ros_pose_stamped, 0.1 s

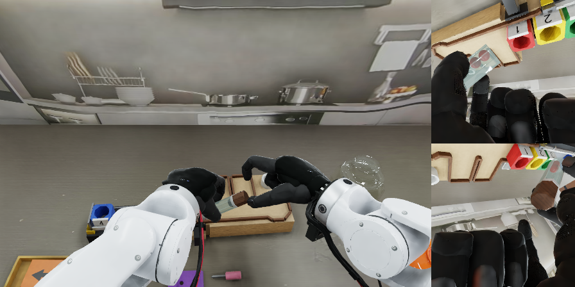R 449 -81 217, -4 82 -58, -100 -7 -3, 39, tips -26 -126 178, -26 -183 178, -13 -137 112, 2 -131 102, 13 -132 90. L 444 -14 170, 6 -57 -82, 99 10 1, 22, tips 2 133 182, 0 170 180, 2 139 117, 13 138 107, 27 128 86. Camera 73 -8 682, 73 0 -68, 1 -100 1
right_pose: {position: {x: 0.4490, y: -0.0810, z: 0.2171}, orientation: {x: -0.653, y: 0.601, z: 0.329, w: 0.323}}
right_gripper: {position: 0.0391}
right_thumb: {thumb_x: -0.0265, thumb_y: -0.1258, thumb_z: 0.1783}
right_index: {index_x: -0.0265, index_y: -0.1827, index_z: 0.1785}
right_middle: {middle_x: -0.0130, middle_y: -0.1366, middle_z: 0.1122}
right_ring: {ring_x: 0.0015, ring_y: -0.1309, ring_z: 0.1024}
right_little: {little_x: 0.0128, little_y: -0.1320, little_z: 0.0902}
left_pose: {position: {x: 0.4437, y: -0.0141, z: 0.1699}, orientation: {x: 0.640, y: 0.707, z: -0.198, w: 0.225}}
left_gripper: {position: 0.0217}
left_thumb: {thumb_x: 0.0022, thumb_y: 0.1329, thumb_z: 0.1823}
left_index: {index_x: -0.0001, index_y: 0.1704, index_z: 0.1796}
left_middle: {middle_x: 0.0021, middle_y: 0.1392, middle_z: 0.1170}
left_ring: {ring_x: 0.0131, ring_y: 0.1381, ring_z: 0.1066}
left_little: {little_x: 0.0267, little_y: 0.1283, little_z: 0.0864}

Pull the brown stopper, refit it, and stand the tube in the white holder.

right_pose: {position: {x: 0.4445, y: -0.0709, z: 0.2078}, orientation: {x: -0.651, y: 0.604, z: 0.327, w: 0.324}}
right_gripper: {position: 0.0378}
left_pose: {position: {x: 0.4437, y: -0.0140, z: 0.1701}, orientation: {x: 0.640, y: 0.708, z: -0.198, w: 0.226}}
left_gripper: {position: 0.0000}
left_thumb: {thumb_x: 0.0021, thumb_y: 0.1328, thumb_z: 0.1823}
left_index: {index_x: -0.0002, index_y: 0.1706, index_z: 0.1797}
